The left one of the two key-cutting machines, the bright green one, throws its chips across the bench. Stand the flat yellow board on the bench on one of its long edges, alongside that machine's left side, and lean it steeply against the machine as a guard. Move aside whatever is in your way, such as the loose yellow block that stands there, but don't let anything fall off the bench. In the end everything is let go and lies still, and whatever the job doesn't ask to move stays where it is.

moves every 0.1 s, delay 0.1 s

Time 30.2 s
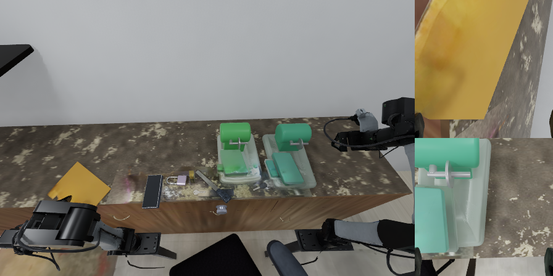C552 R629634345503587550600497501098 L345691306480560577491420560097

L501509490502491493500
L502508492502494494500
L503508495501496496500
L504508496501498497500
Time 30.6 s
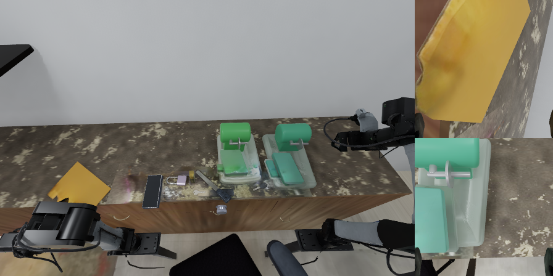C552 R629634345503587550600497501098 L344691304477559577484420557097

L504508496500498497500
L504508496
L503507497
L502505498
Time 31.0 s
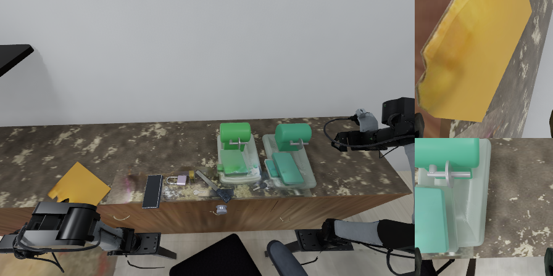C552 R629634345503587550600497501098 L345692303477559577482420557097

L501504499
L500503499
L500502499
L500502499
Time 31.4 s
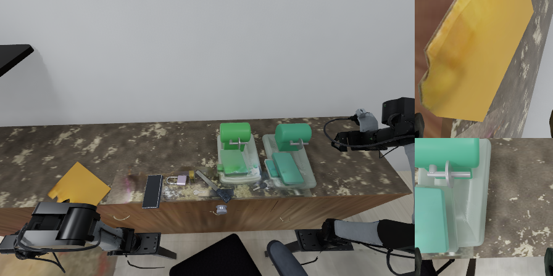C552 R629634345503587550600497501098 L345693303477559577481420556097

L500502500
L500502500
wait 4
L500515500504500502500
L500528501509499504500
L505538504514499502500
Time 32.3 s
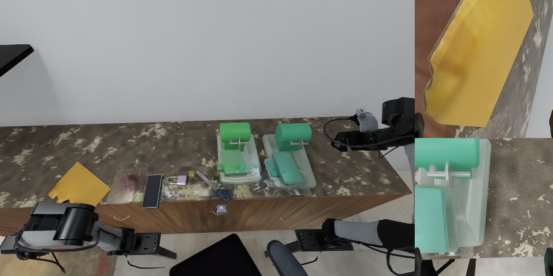C552 R629634345503587550600497501098 L343696303474558577484419556097

L508536508517500500500
L506527515519501500468
L505521520521502500468
L505512523521502498484
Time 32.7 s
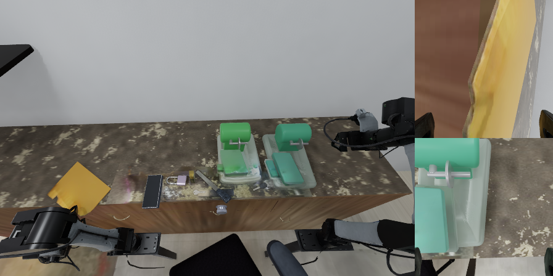C552 R629634345503587550600497501098 L341709304467545583492411545073

L507507525520503494500
L509500520515503491467
L510498513510503490467
L507490508507502493467
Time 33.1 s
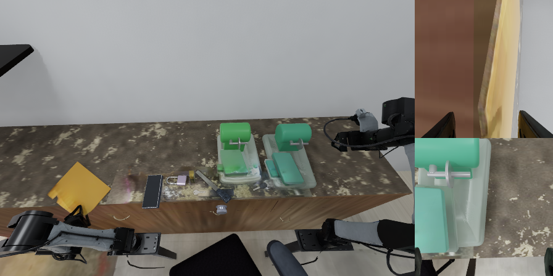C552 R629634345503587550600497501098 L341712309466530589494405530041

L505486507505503497482
L504475508507503500482
L502464508509503503490
L502454509510502502487
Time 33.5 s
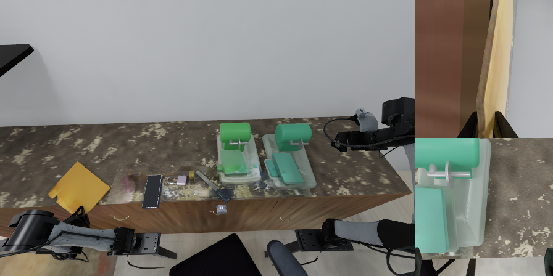C552 R629634345503587550600497501098 L341707310468525591494403524011

L503454509509500497491
L507447511508499495495
L509438513507499497500
L506450511505501500500
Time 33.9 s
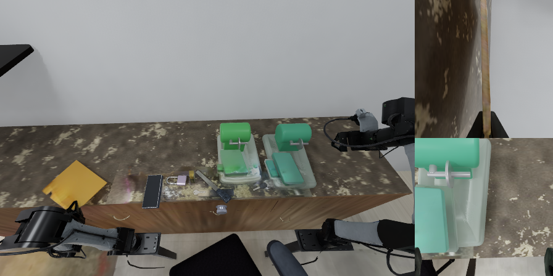C552 R629634345503587550600497501098 L342692313468516593495401516004

L504471507504501500496
L502492504
L502495504
L502496504
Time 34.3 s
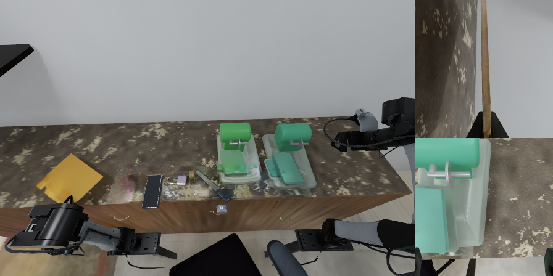C552 R629634345503587550600497501098 L343684314467513594494401512004

L502496503
L501496502
L501496502
L501496501
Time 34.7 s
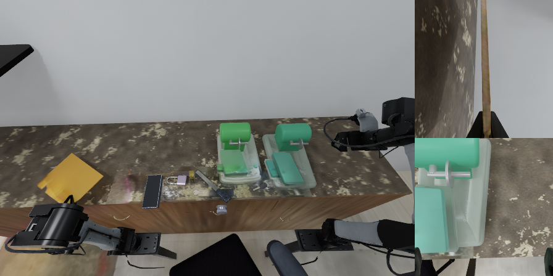C552 R629634345503587550600497501098 L344683315468513594493401511004

L500497501
L500497500
L500497500
L500497500
hold
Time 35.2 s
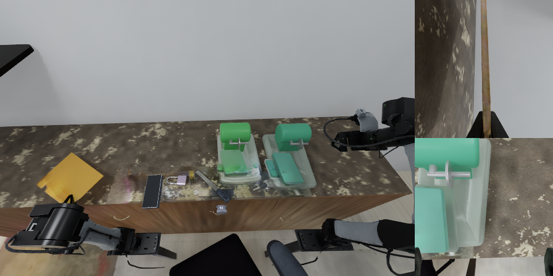C552 R629634345503587550600497501098 L344683315468513594495401511004

hold
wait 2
L510498512498503502496
L519497523496506504496
L526496531495507505496
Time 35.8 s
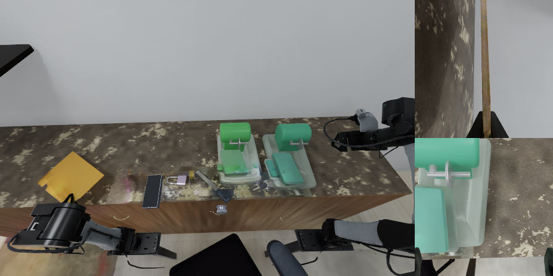C552 R629634345503587550600497501098 L346682317471513595496401512004

L517500521496503504496
L517502518495502505496
L519503520494502506496
L526500526493504508496
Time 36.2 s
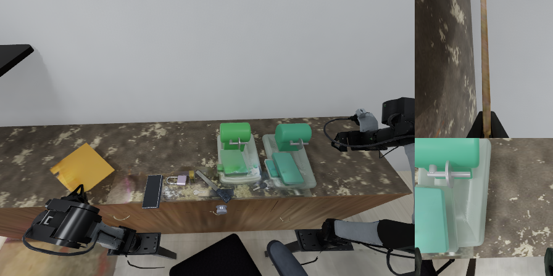C552 R629634345503587550600497501098 L354679327479515597502401515004

L517500518495501507496
L516501516494501508496
L519503518493502508496
L526500523493504511496
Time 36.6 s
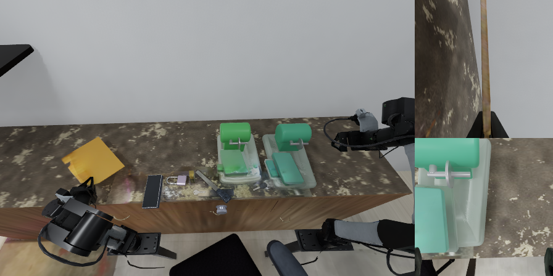C552 R629634345503587550600497501098 L364678336487519597512403520004

L516501515495502510496
L515502514494501509496
L519503516492502509496
L526498522492505511496
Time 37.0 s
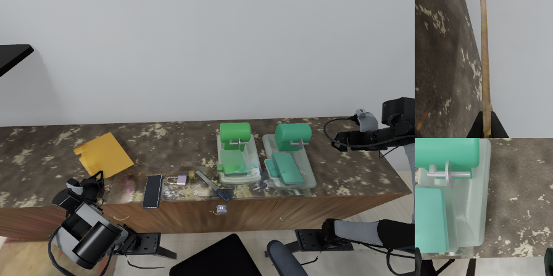C552 R629634345503587550600497501098 L373677342493522597521405523004

L513495516495502511496
L510491517496502512496
L513488520496503513496
L521484525496506515496
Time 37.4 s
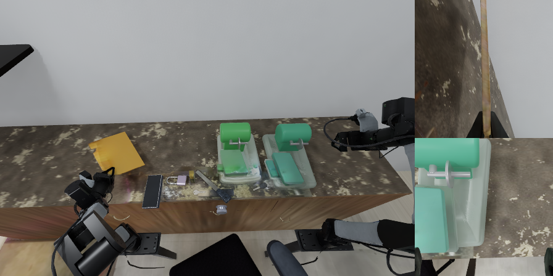C552 R629634345503587550600497501098 L385678348503530595530409528004

L510484520498502513496
L509483519498502513496
L514484520496502512496
L523481523496505513496
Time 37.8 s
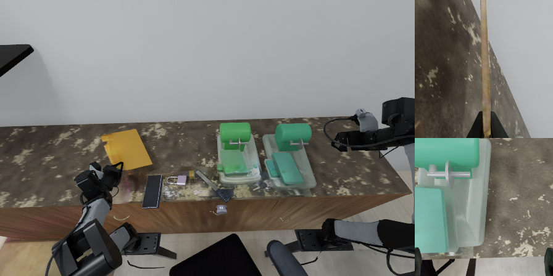C552 R629634345503587550600497501098 L393676352508535593539413529004

L512481519498502511496
L511481518499501512496
L516482518497502512496
L525480521497505512496
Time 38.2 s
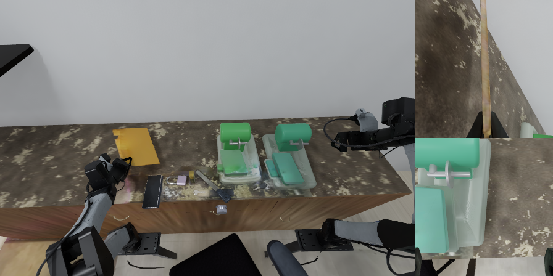C552 R629634345503587550600497501098 L403674357514542590549418530004

L514480518499502511496
L514481518499501511496
L518486517497501511496
L526485519496503512496
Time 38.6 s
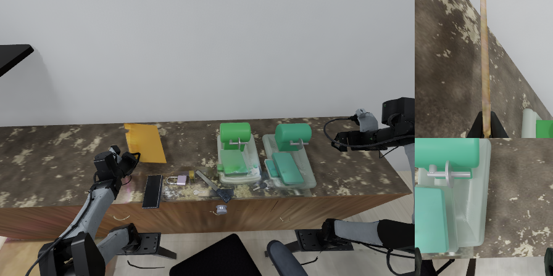C552 R629634345503587550600497501098 L414670361519547586558424529004

L515486517498501510496
L515485516499500511496
L519486516498500512496
L528484517498502512496
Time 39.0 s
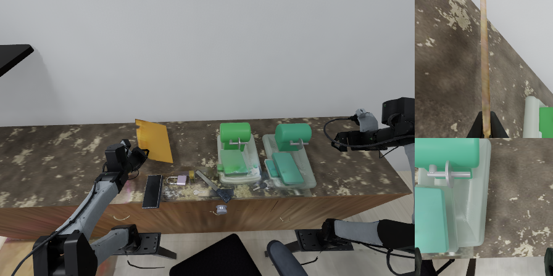C552 R629634345503587550600497501098 L424668364522553582566430527004

L517485516500500510496
L516486516500499511496
L520487515499499512496
L530486516499502513496
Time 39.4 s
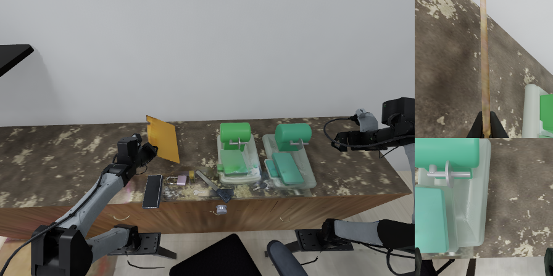C552 R629634345503587550600497501098 L435665366524558578573437524004

L518486514501500511496
L518486514502499511496
L521487513502499513496
L531487514502500514496
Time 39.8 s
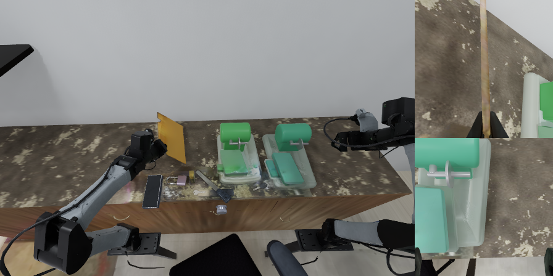C552 R629634345503587550600497501098 L448663368524563574581445520004

L519489513502498511496
L519489513503498512496
L522490512503498514496
L532489512504500516496
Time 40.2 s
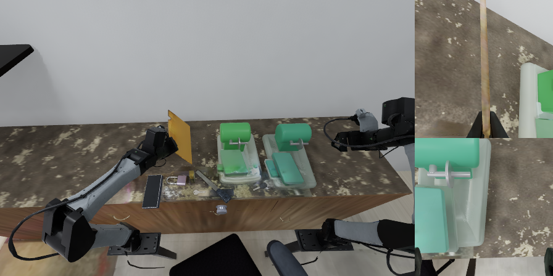C552 R629634345503587550600497501098 L459661368522566572587454515004

L521491511504498512496
L519492510505497513496
L522493509506497516496
L532493508506498518496
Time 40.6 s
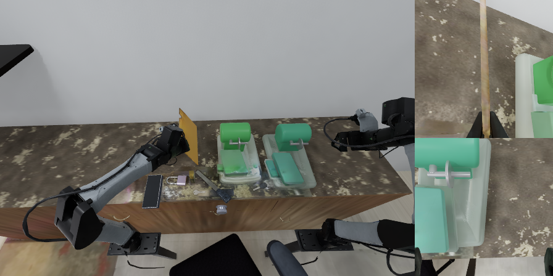C552 R629634345503587550600497501098 L469660368520567571592462511004

L520494509506497514496
L518496507507496515496
L521498505507497518496
L525499504507497519496
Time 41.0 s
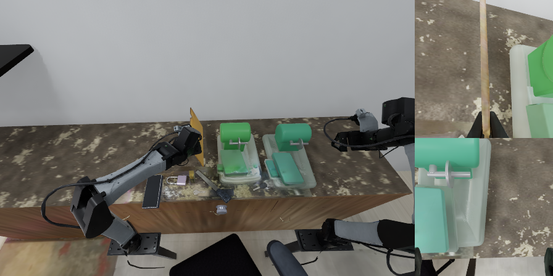C552 R629634345503587550600497501098 L481661367514569571596474506004

L527504500507498520496
L524506498508498520496
L522505498508497519496
L511500503508496514496
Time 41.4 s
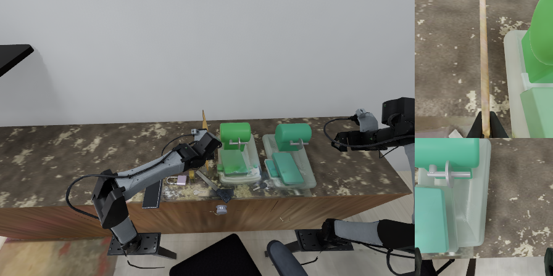C552 R629634345503587550600497501098 L493665363506570571600492499004

L506499504508495512496
L504498503508495511496
L506500502508496511496
L507502501507496510496
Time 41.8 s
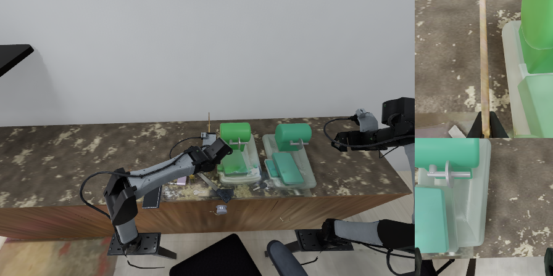C552 R629634345503587550600497501098 L498667360501569572600503497004

L504502502507496509496
L502499504507495508496
L501498505508495507496
L502497505508495506496
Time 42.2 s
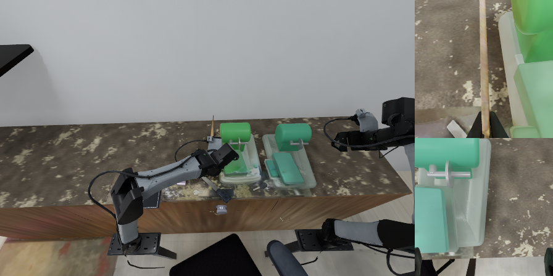C552 R629634345503587550600497501098 L501669358498569572600508495004

L502498505507495506496
L502498505507495506496
L500497507507495505496
L498497508507495504496
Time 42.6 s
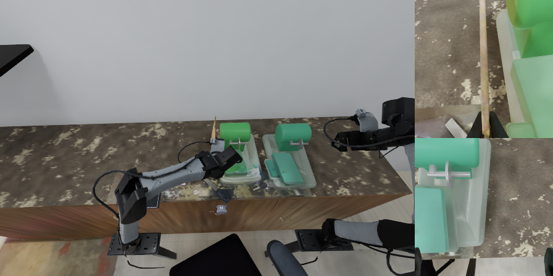C552 R629634345503587550600497501098 L503670356497568573599511494004

L496496509507495504496
L496495509507495504496
L496495509507495504496
L496495509507495504496
L496496507506495503496
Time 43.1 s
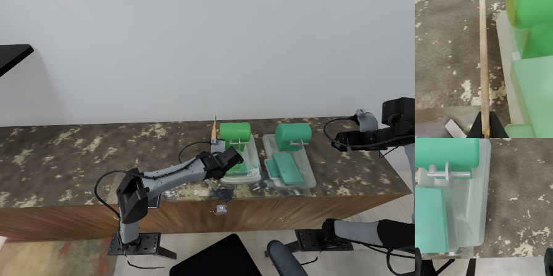C552 R629634345503587550600497501098 L503670357495567574599512495004

L496496505505496503496
L497496503503497502496
L498497502
hold
